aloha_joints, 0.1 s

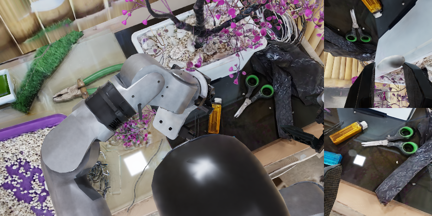R joints 25 -39 -71 -46 32 68 70, 165 -274 105, 75 34 -57, 39 -92 -3, 82. L joints -115 24 -65 17 46 -66 -40, 266 -110 148, 29 -49 -82, 86 50 0, 26. Camera -8 82 761, 39 -16 -90, -39 -92 0
[-2.011, 0.412, -1.141, 0.292, 0.801, -1.157, -0.690, 0.32, 0.438, -0.683, -1.244, -0.798, 0.564, 1.194, 1.214, 1.00]

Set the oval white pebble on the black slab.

[-2.020, 0.384, -1.135, 0.178, 0.663, -1.049, -0.829, 0.16, 0.438, -0.683, -1.244, -0.798, 0.564, 1.194, 1.214, 1.00]
